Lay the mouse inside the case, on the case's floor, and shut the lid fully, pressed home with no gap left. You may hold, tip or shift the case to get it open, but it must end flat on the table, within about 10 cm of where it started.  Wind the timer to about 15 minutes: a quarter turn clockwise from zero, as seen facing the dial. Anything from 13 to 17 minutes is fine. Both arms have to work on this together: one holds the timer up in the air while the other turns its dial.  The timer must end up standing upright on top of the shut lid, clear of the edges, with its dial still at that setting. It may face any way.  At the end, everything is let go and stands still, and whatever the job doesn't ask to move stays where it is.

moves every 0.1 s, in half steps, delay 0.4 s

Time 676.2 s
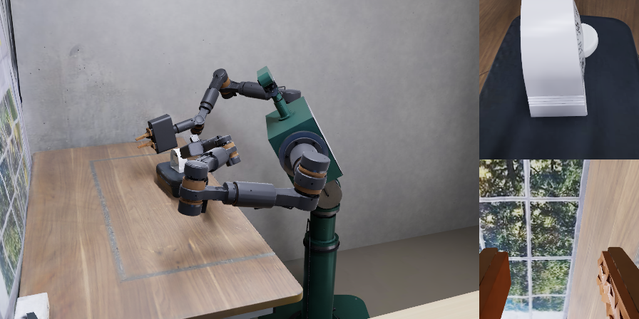C520 R397662734417519448516598511027e479617840 L453659703451542576584499555056e470633573 E500531

hold
hold
hold
hold
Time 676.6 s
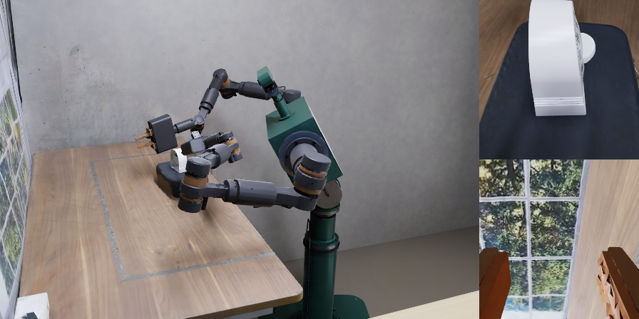C520 R397662734417519448516598511027e479617840 L454657702451542576584499555056e472630571 E500531

hold
hold
hold
hold
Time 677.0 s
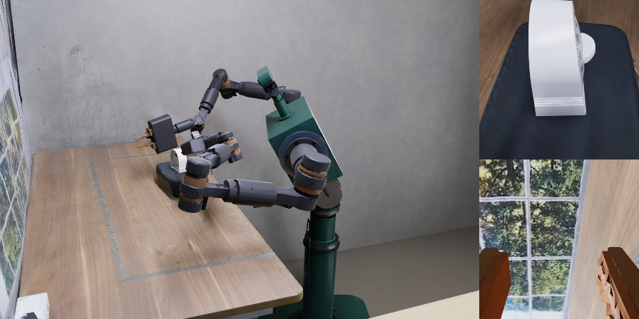C520 R397662734417519448516598511027e479617840 L454657702451542576584499555056e472630571 E500531

hold
hold
hold
hold
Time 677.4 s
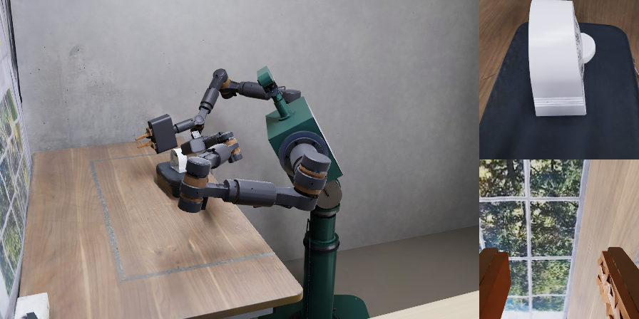C520 R397662734417519448516598511027e479617840 L454657702451542576584499555056e472630571 E500531

done
